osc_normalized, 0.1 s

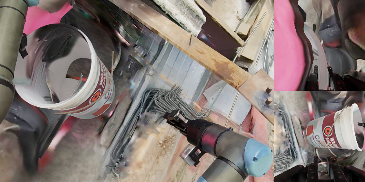R 466 31 360, 15 73 -67, 4 67 74, 21. L 430 609 276, -26 -38 -89, -7 92 -37, 20. Camera 189 -23 1242, 32 19 -93, 52 -85 0

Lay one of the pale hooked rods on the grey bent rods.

[0.000, 0.000, 0.000, 0.000, 0.000, 0.000, 0.54, -0.002, -0.028, 0.023, 0.019, -0.005, 0.001, 0.99]
